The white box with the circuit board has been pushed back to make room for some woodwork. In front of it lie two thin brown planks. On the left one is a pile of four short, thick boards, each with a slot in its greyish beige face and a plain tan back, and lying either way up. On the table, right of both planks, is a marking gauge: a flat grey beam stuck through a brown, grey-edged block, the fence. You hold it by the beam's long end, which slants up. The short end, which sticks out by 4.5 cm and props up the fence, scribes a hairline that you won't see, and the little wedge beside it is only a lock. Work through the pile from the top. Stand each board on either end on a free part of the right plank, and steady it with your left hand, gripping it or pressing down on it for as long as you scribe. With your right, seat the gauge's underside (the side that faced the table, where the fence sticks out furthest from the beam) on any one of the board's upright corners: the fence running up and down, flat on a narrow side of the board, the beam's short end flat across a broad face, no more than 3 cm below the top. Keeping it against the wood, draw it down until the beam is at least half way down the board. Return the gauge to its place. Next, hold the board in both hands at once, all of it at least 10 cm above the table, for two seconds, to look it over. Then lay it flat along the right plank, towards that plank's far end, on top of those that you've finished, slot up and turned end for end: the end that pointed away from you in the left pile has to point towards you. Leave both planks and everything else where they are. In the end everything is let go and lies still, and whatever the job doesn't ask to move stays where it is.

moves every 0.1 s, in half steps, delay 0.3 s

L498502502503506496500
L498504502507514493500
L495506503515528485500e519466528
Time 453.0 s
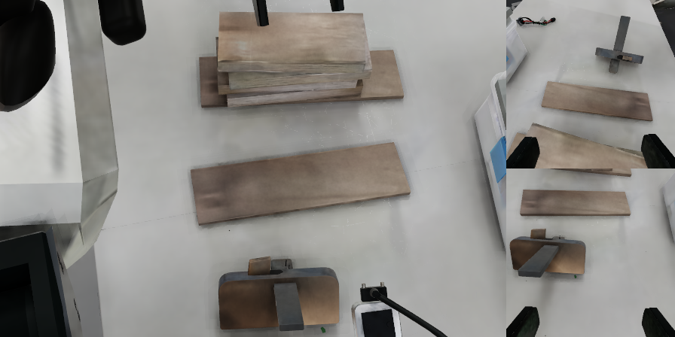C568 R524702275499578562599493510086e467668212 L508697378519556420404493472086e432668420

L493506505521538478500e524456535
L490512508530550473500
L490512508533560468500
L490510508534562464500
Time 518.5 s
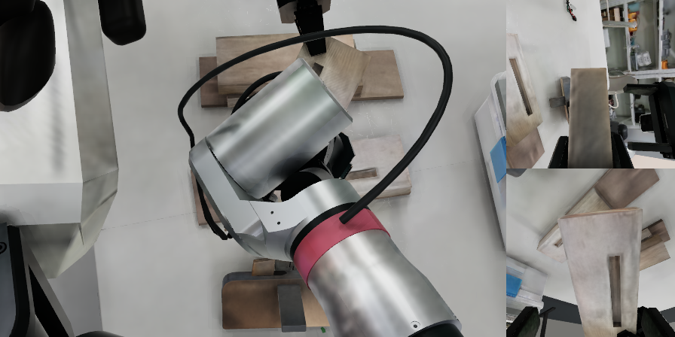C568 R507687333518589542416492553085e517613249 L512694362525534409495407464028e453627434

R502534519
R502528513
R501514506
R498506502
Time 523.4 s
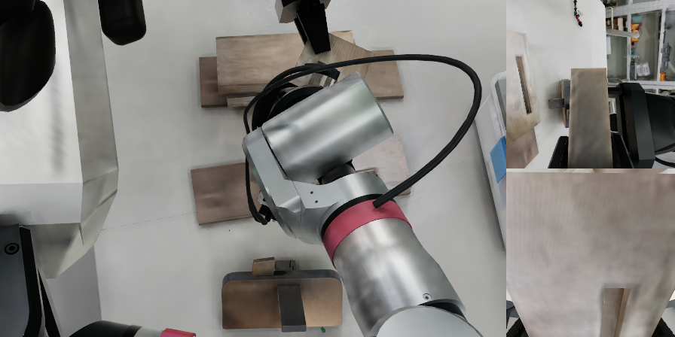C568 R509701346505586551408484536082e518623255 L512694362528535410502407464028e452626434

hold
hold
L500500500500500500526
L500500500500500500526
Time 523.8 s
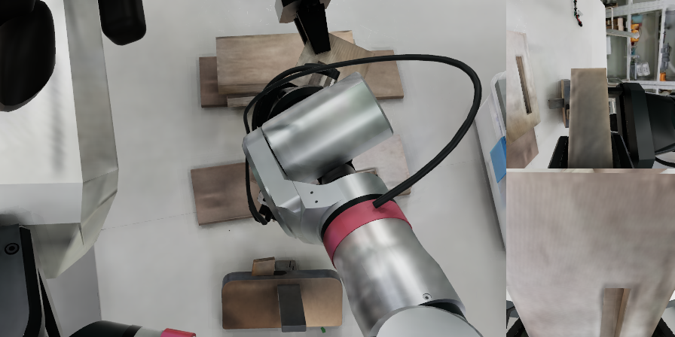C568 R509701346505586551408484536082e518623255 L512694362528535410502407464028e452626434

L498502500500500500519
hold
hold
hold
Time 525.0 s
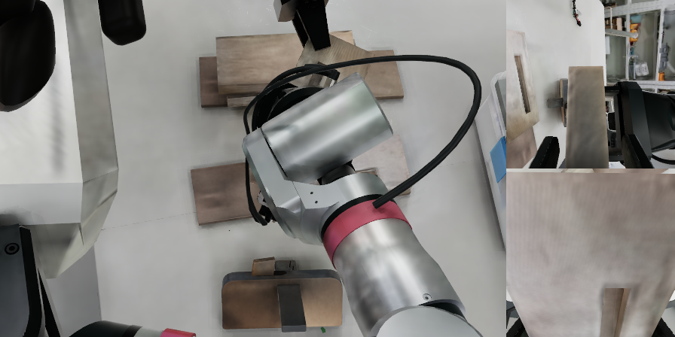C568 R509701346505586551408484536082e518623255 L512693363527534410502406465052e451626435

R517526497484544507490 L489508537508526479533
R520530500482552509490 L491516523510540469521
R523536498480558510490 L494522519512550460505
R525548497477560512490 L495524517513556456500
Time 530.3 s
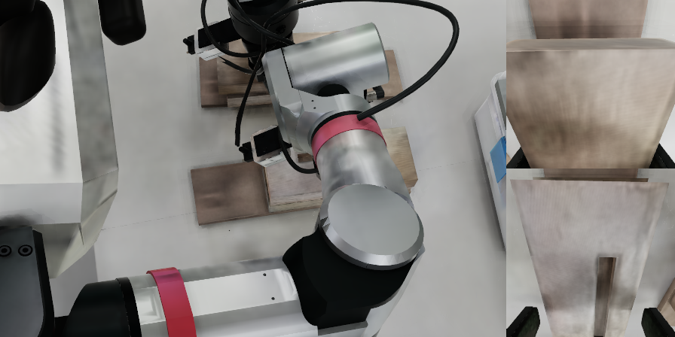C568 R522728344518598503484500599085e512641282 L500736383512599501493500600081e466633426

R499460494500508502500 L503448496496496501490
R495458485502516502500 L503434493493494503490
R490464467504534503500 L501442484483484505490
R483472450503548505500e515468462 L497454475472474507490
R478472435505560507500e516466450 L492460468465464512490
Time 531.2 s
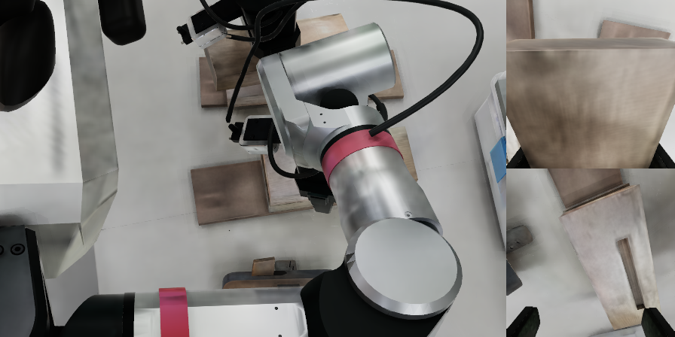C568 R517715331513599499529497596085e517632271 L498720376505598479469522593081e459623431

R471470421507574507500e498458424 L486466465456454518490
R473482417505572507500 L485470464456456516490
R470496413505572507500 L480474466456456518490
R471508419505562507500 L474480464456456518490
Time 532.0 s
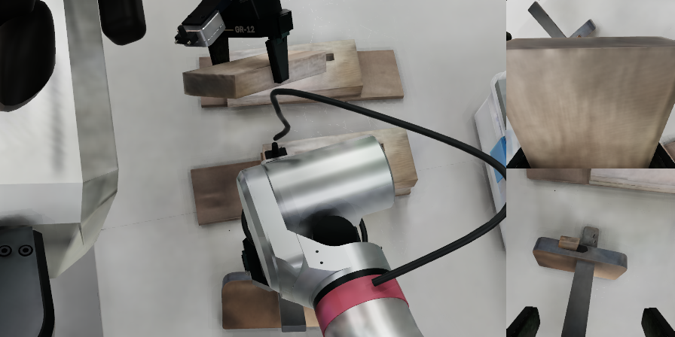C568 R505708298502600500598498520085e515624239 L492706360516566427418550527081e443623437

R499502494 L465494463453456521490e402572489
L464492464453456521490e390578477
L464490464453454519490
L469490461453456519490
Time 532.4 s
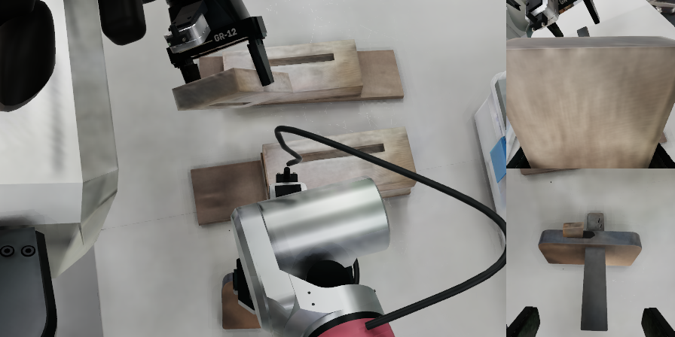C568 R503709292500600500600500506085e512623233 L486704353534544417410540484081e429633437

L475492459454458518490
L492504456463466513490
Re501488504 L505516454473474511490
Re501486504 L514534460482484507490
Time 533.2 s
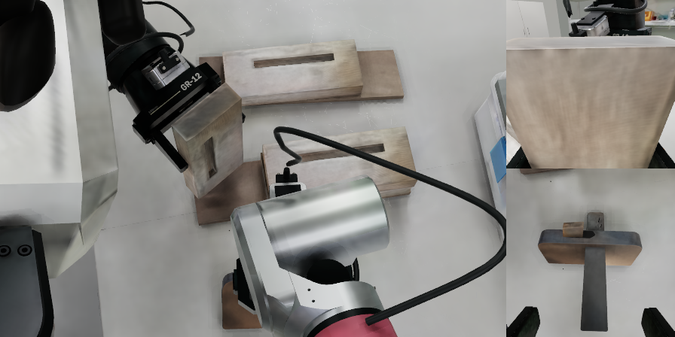C568 R503709292500600500600500506085e513622233 L481709338567515428427500432081e398661417

L505500497
L502494498
L502494498
L502494498
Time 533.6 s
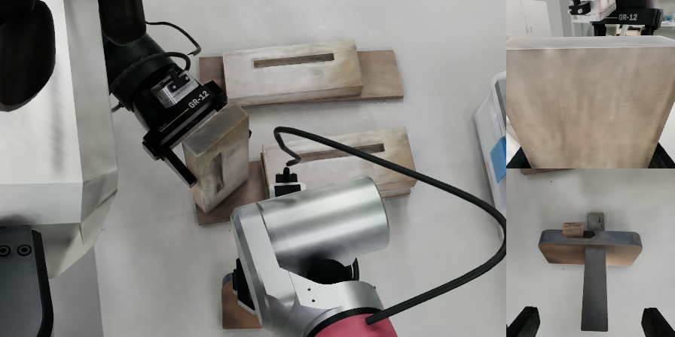C568 R503709292500600500600500506085e513622234 L483715337568514428428500431081e400666414

L502494498
L502494498
L500496498
hold
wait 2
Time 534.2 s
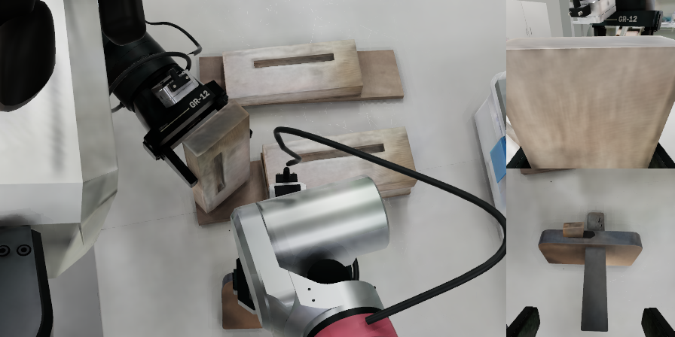C568 R503709292500600500600500506085e513621234 L483715336568513428427500431081e400666414

R504518501500502498479 L500502498
R508534500500502498479 L500508498
R503556496500502500474 L500512498
R500568498500502500484 L500512498
R496562497500500502492 L500506500500500500514
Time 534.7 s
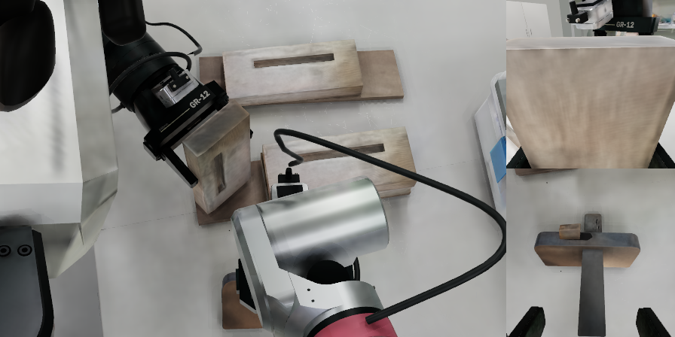C568 R504711292501600500600499505071e513623234 L483714336568512428427500431081e400667413

R498548498 L500504500500500500505
R498526498498500500463
R498508500498500500463 L498506502
R500500500500500500477 L498508502
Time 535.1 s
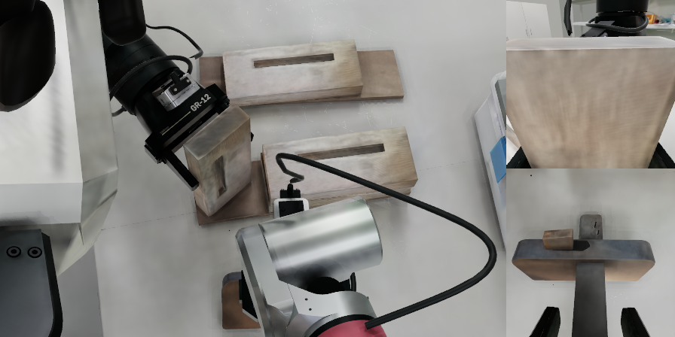C568 R504723292501600501600499504050e513630236 L483715336568512428427500431083e401668413

R500500500500500500485e497508493 L498508502
R500500500500500500485 L498504502
R500500500500500500485
hold
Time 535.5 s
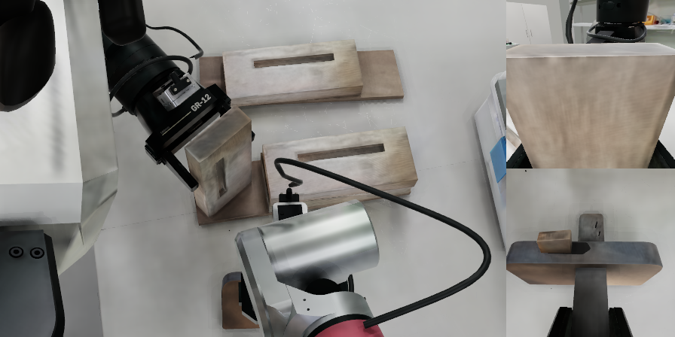C568 R504725292501600500600499504029e513632237 L483716336568512428427500431084e401668412

hold
hold
hold
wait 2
R500484500 L500486500
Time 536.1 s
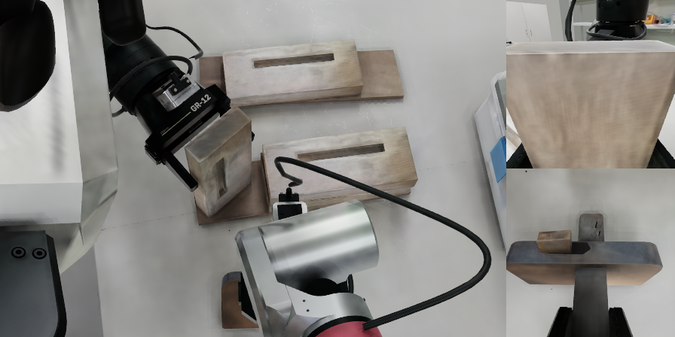C568 R504725292501600500600499504029e513632236 L483716336568512428427500431084e401668413

R500468500 L500472500
R500442502504500501490 L502440500
R498426502506502503490 L502418502
R487434502514514511490 L500402502
R473448501523524519490 L500400502
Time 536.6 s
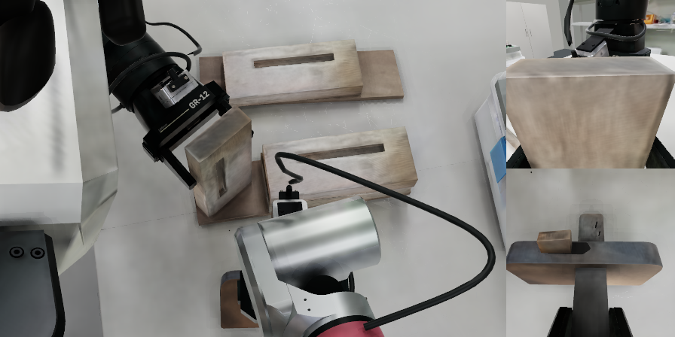C568 R504721292500600500600500503029e513630234 L483712336568512428427500431084e400665414

R460464494531532528490 L500410500
R454472495536538534490 L500424500502502500500
R451476490538542536490 L504452501508514502500
R451476492538542536490e423486424 L506474501512524500500
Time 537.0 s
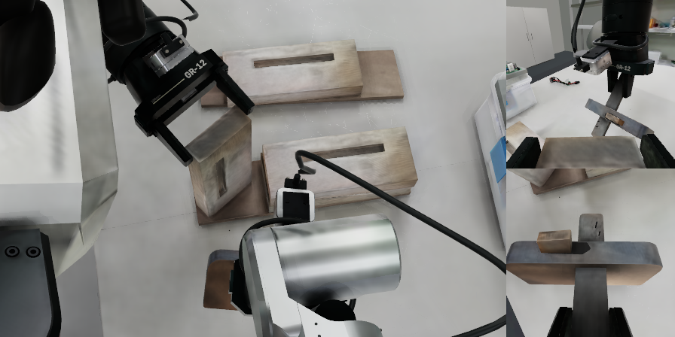C568 R499709292489598514599512492029e508622224 L483692336568512428427500431084e398657420

R453478493537542538490 L512488502521540496500
R452478495537542538490 L514494503527550497500
R460482498535544537490 L518494512534560494500
R463486501535544537490 L519492518538566495500
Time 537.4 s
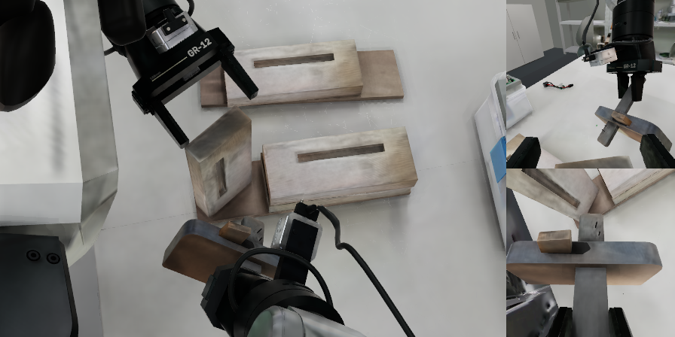C568 R489703291473585546586542473029e494618208 L484684336558518421419504441084e407647429

R466492506535544537490 L522492523542572494500e644382493
R469494510539544540490 L527492530548580493500e629402478
R473496515541546543490 L533500539555586490480e625428465
R474498517542548545490 L536510544557588491480e623454455
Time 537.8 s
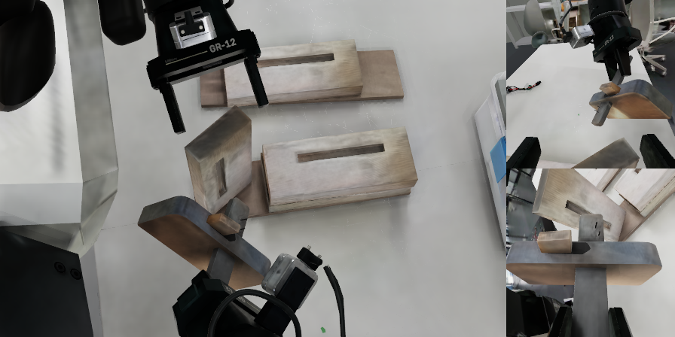C568 R480699292472560575563571467029e483618201 L484684336527533409404511475084e437629437

R474498517541544543490 L539518538553582490488e621480442
R474498519539542540490 L534518523540570492500
R475496522536538536490 L522518514531554498500
R475496524533532531490 L520514512525546499500
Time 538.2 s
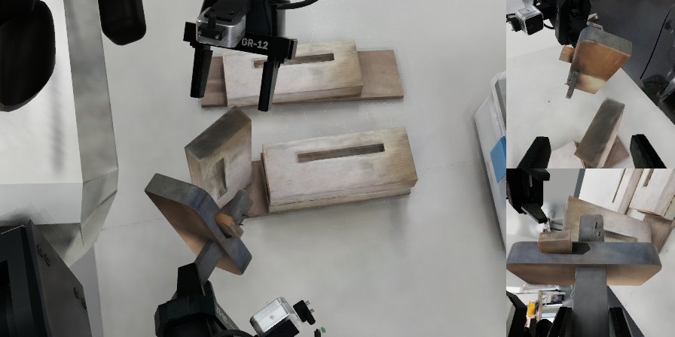C568 R475698295487529595530592476029e475629197 L488686342480560423406511534066e458618431

R472496539522522521490 L513510509516532499500
R467498553512512512490 L507506503511520498500
R472494548507504505490 L504502503506510499500
R476494538e470530508
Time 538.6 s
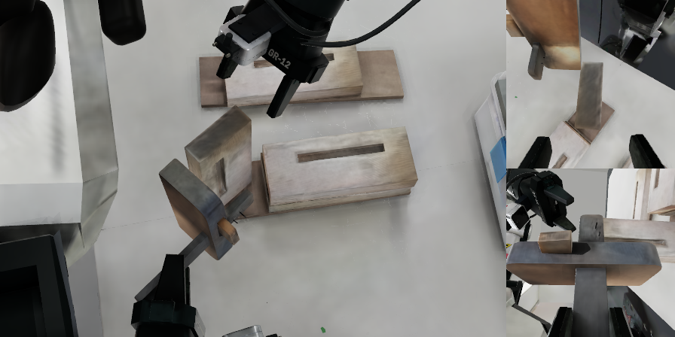C568 R470698300508505600504600495029e465644197 L492690346456575450426502568065e475619420

R488494522e479516504
R498492510
R502494502
R500496502
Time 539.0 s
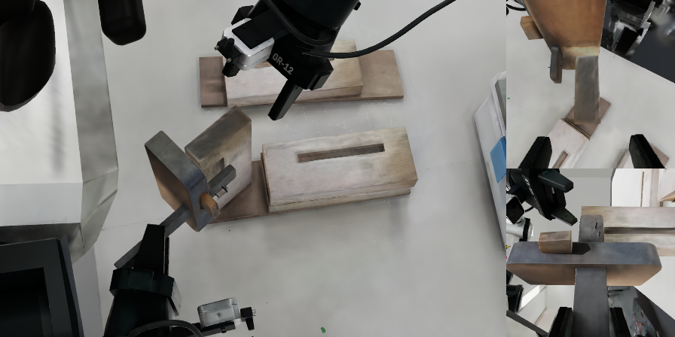C568 R465698308511502599500600498029e459652199 L492690347454577455431500572065e478618417

R500496502
R502496502
R502496502
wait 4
L491514492500500500479
L485526483500500500479
L473542472500500502488
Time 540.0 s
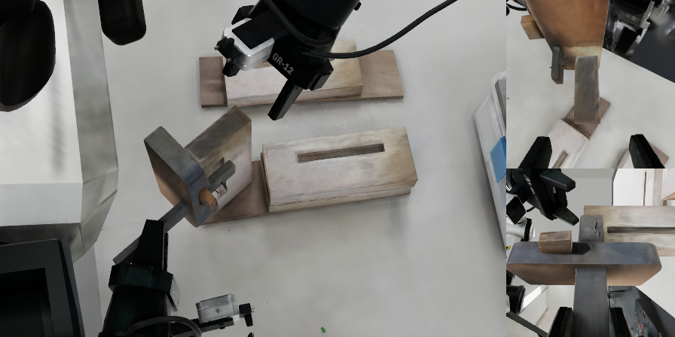C568 R465697309511501599500600499029e458653199 L492690347454577456431500573065e479619417

L468552467
L471546472
L476536479
L486518489498498502468
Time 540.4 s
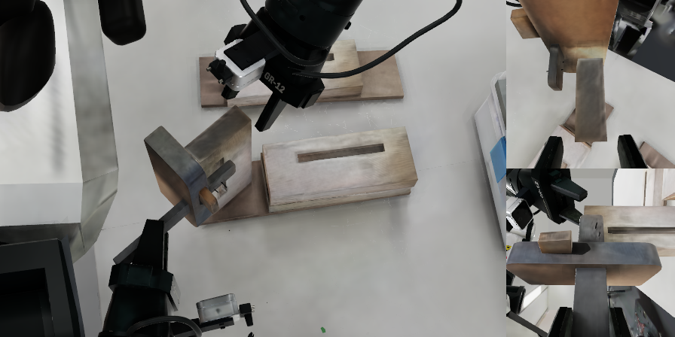C568 R465697309511501599500600499029e458653199 L490696343454577456431500572045e480621416

L493506497500500502468
L498500498500500500480
L498500498500500500485
L500500500500500500485
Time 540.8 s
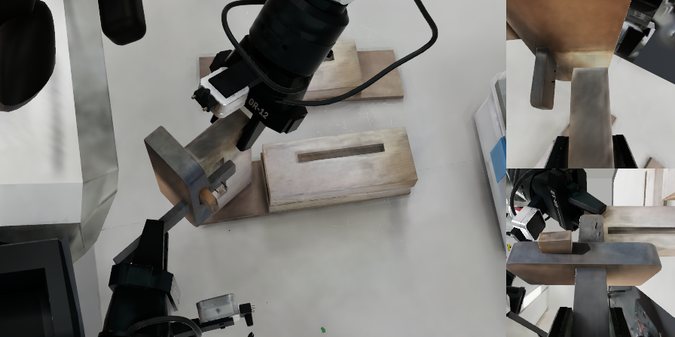C568 R465697309511501599500600499029e458653199 L486702339453576456431500572030e481625414

L500500500498500500485
R498500512
R495498524498500502490
R495498527497500504490 L500502498
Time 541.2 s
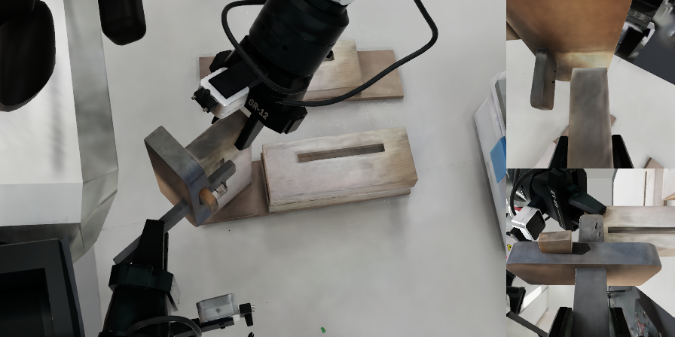C568 R465697309511501599500600499029e458653199 L486702339453576456431499572028e481625414

R497498526 L500504498
R500498518 L500504498
R506498513
R503500507
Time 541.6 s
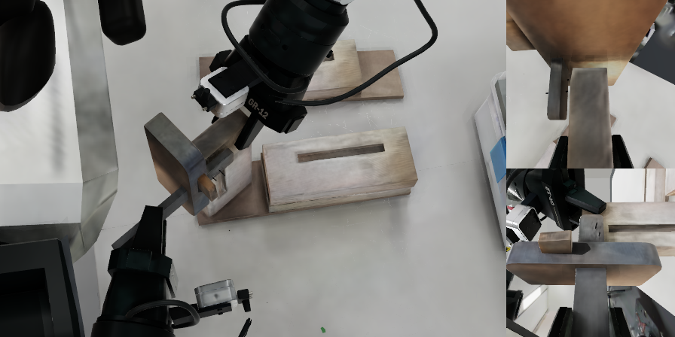C568 R464697313511502599498600498029e457655200 L486702339453576455431500572028e481625414

R502500502
L498504498
hold
hold
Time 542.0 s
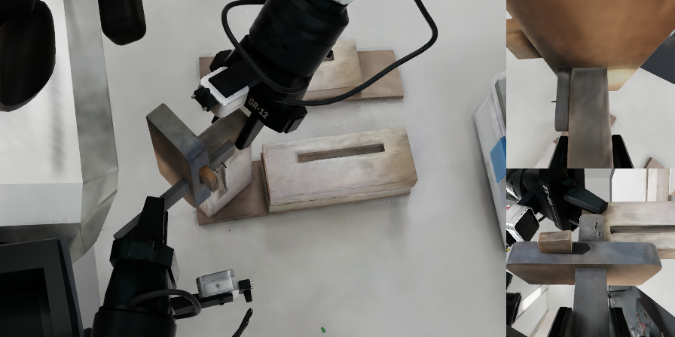C568 R465697315511502599498600498029e457657201 L486702339453576456431500572028e481625414

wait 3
R502512502
R502522502
R502528502
R500536500 L498504498
R501544496e500518510 L498502498
R502542500498498500490
R504530503
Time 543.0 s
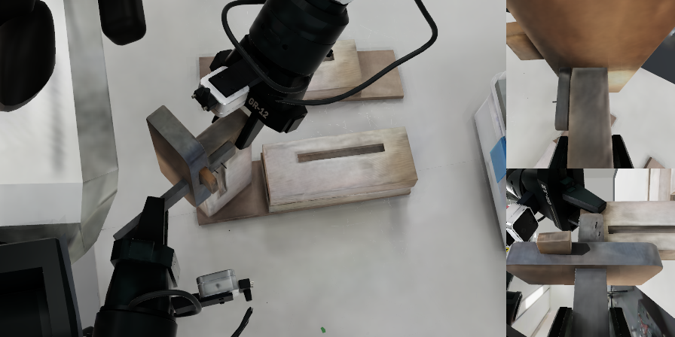C568 R465699316511500599499600500029e457659203 L486702339453576455431500572028e481625414

R503528505
R504532503
R502534500
R504534501
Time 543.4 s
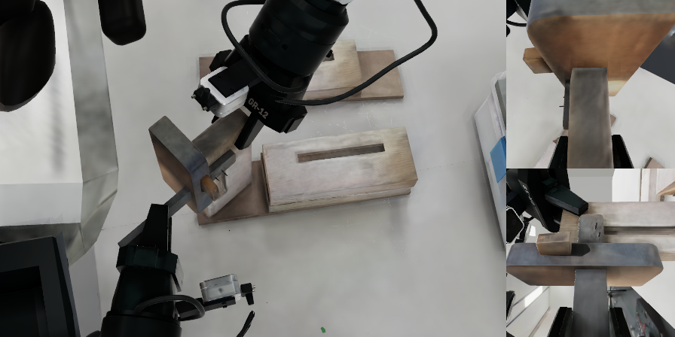C568 R465705316510500600499600500029e458662205 L486702339453576455431500572028e481625414

R507550505e496526520
R503542505
R502532500
R504526499
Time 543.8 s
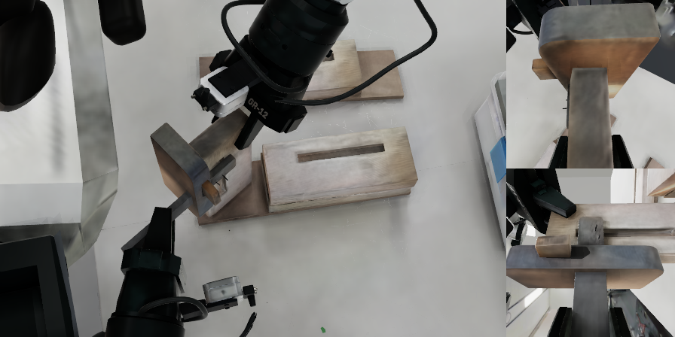C568 R465709316510500600499600500029e458665207 L486702339453576455431500572028e481625414

R502520500
R500522500
R500524500
R500522498
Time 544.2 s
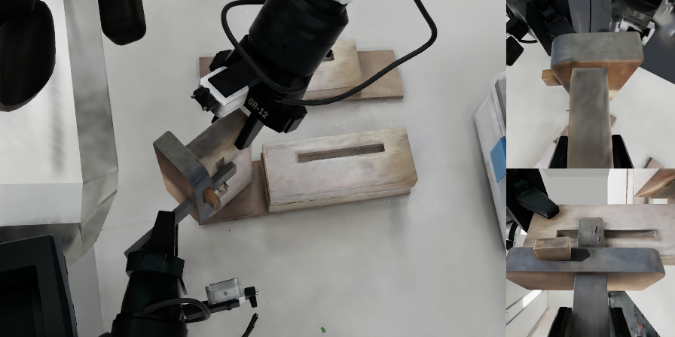C568 R466714317510500600499600500029e457668209 L486702339453576455431500572028e481625414

R502522498
R502520500
R502516500
R502518500
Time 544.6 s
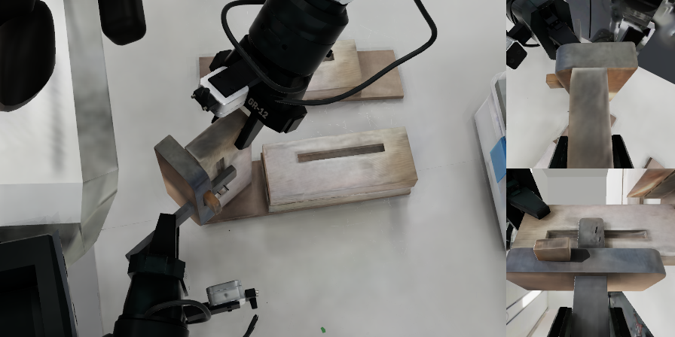C568 R466717317510500600499600500029e457670211 L486702339453576455431500572028e481625414

R500518500
R500516498
R500516498
R500516500
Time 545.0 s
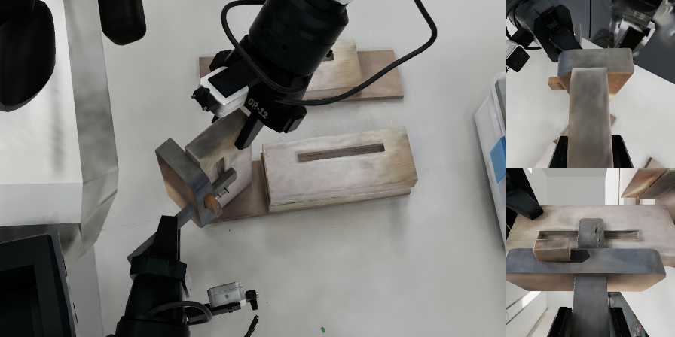C568 R466719317510500600499600500029e458671212 L486702339453576455431500572028e481625414

R504512503
R504510501
R502512500
R502514500
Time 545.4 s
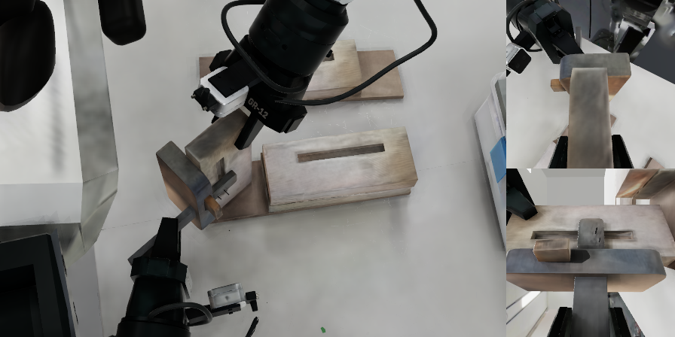C568 R466721317510500600499600500029e457672213 L486702339453576455431500572028e481625414

R502516500
R502514500
R502514500
R502514498
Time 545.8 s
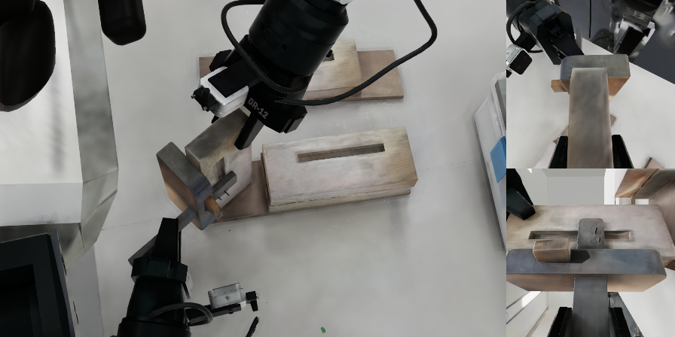C568 R466722317510500600499600500029e458672214 L486702339453576455431500572028e481625414

R502514498
R500514498
R500512500
R502510500
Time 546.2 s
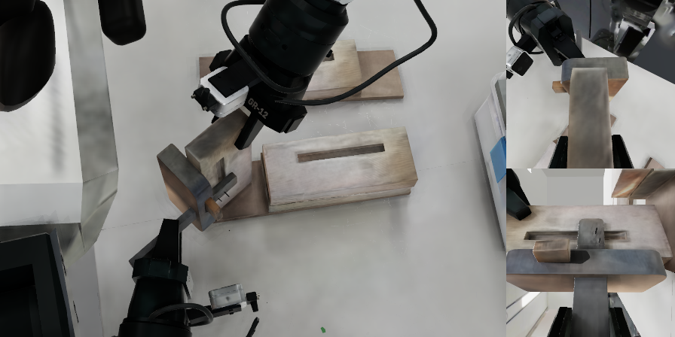C568 R466723317510500600499600500029e458673214 L486702339453576455431500572028e481625414

R502508500
R502508500
R502508500
R500508500
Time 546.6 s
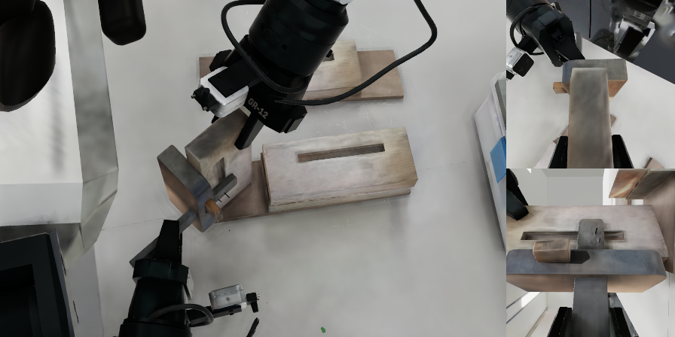C568 R466724317510500600499600500029e458673214 L486702339453576455431500572028e481625414

R500508500
R500508498
R500508498
R500508500
R502508500
R502508500
R500508500
R505502487
R509496473
R519482447496500499490
R522470429496498497490
R523472433488490489490
R521476447481482484490
R525476456472472474490
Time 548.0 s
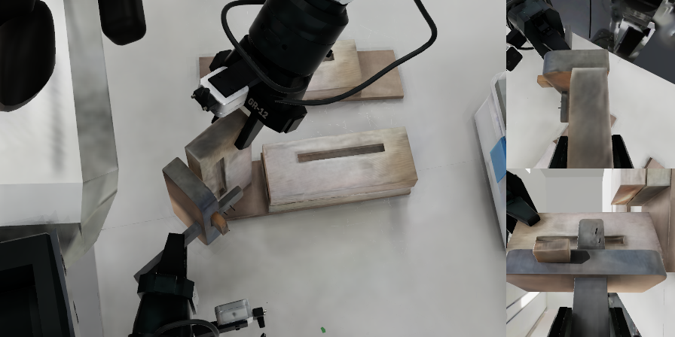C568 R469721310510501600499600499029e460668210 L486702339453576455431500572028e481625414

R526478458466464467490
R530476459465462463490 L500488498
R531476457463462462490 L500474498
R532478459463460462490 L500442502
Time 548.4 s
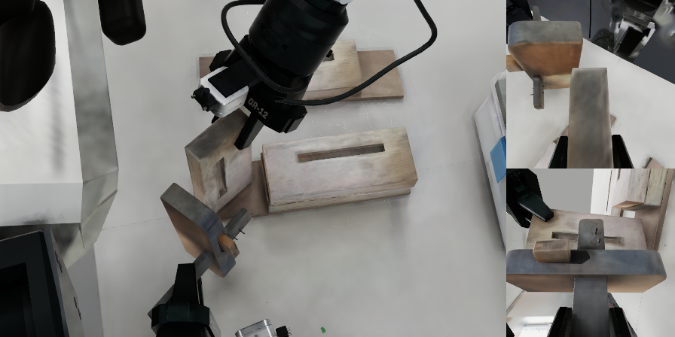C568 R474716300495517598515598484029e469652202 L486702339453576455431500572028e481625414

R534480464463460462490 L501416506
R536488474463460462490 L501412527
R538492483465460461490 L497420544
R540500494465462461490 L496446540
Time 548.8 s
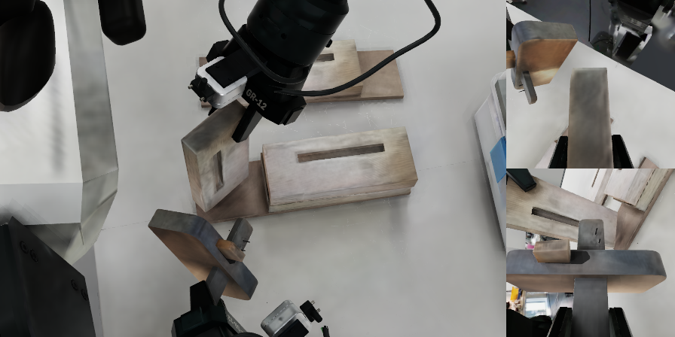C568 R479711291476546586546583468029e482632201 L485695340453576455430499572028e479621416

R543506500465462461490 L499464526
R543510510465458461490 L500482512
R544512515465458461490e554506549 L502492502
R544514517465458461490e552520555
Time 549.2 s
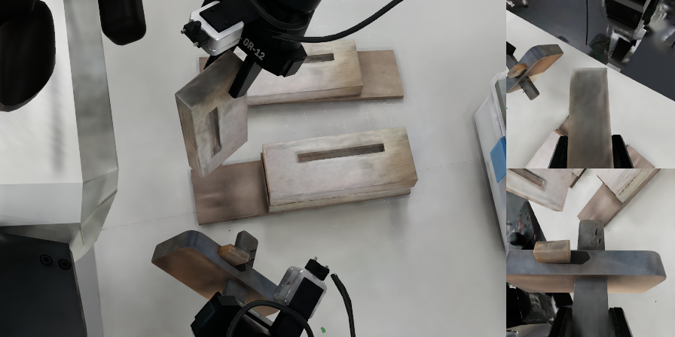C568 R486711288470574561574558466029e491620206 L484681347453576455430499572028e474613421

R543514521466462463490
R541512522468460465490
R539512520468460465490
R532522514473470472490
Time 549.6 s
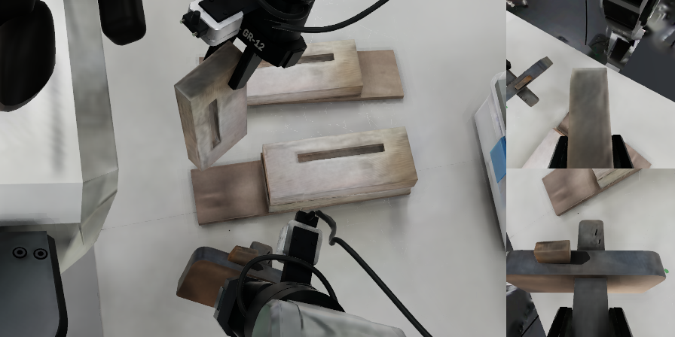C568 R495714290480594529594526480029e503621218 L484680348453576455430500572028e472612422

R524530511480476478490
R515540505488488488490e510544533
R506548503495496495490e500552512
R500546500
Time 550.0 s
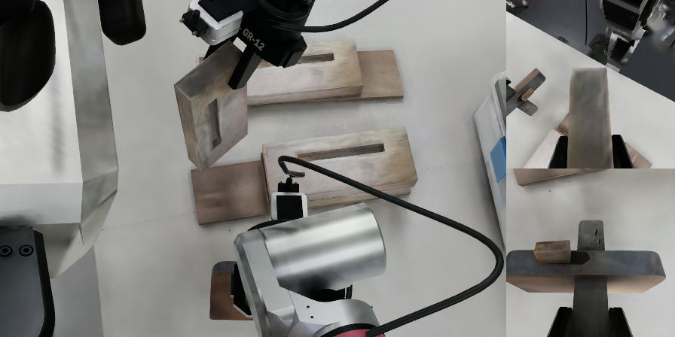C568 R502718293498600505600502502029e513624234 L484680348453576455431500572028e472612422

R500538500
R502522498500500502525
R500508498500500502525
R498504500500500500518
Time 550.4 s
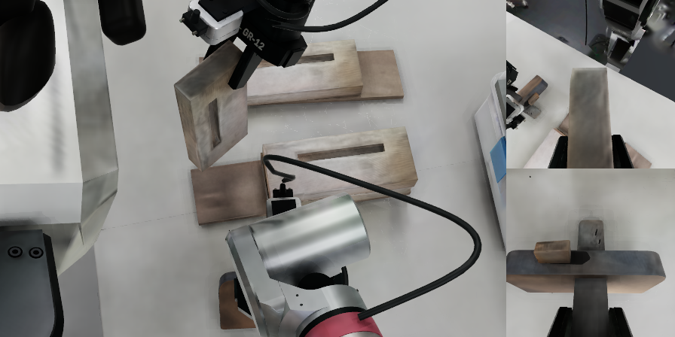C568 R503726294502600501600498506029e514632238 L484680348453576455431500572028e472612422

hold
hold
R499502496
hold
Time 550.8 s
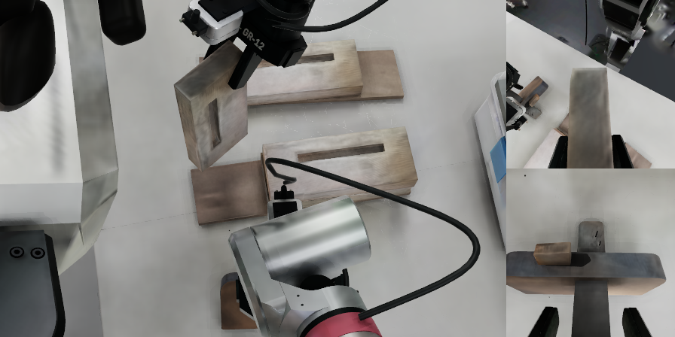C568 R504728294502600501600498506053e514633239 L484680348453576455431500572028e472612422

hold
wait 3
R500484500500500500533
R500468500500500500533
R504438503502498500519
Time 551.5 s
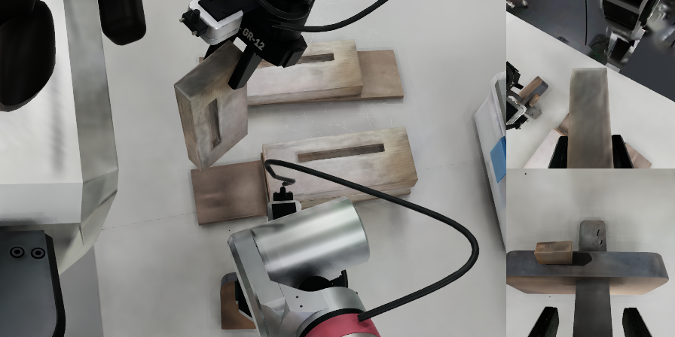C568 R503728294502600501600498506053e514633238 L484680348453576455431500572028e472612422

R504418503
R507426505500484498500
R505442505500472498500e496472489
R504462503500456498500e496484491 L500504502495502493490
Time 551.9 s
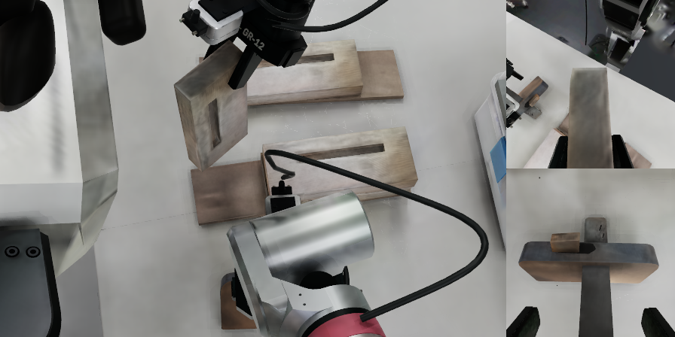C568 R503719293501600501600499506085e514628237 L484680348453576455431500572028e472612422

R503476505502442500500 L502506502492504488490
R503478505500426500500 L507514507482506478490
R507476505500416498500 L509518508472510468490
R505474505500410500500 L508524512463512460490
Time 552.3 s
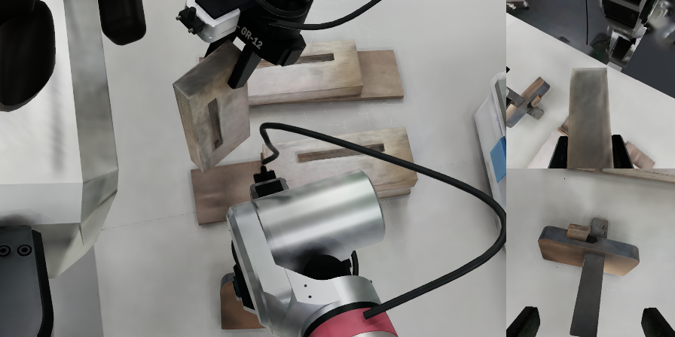C568 R503709294501600501594499533085e513622235 L485680348455577454432504573028e471612423

R505474505500408500500 L509528514458514453490
R507474507500410498500 L507530516458512453490
R505474507500410498500e498492498 L507528516458514453490
R504474513503408496500e498496498 L507528516458514455490
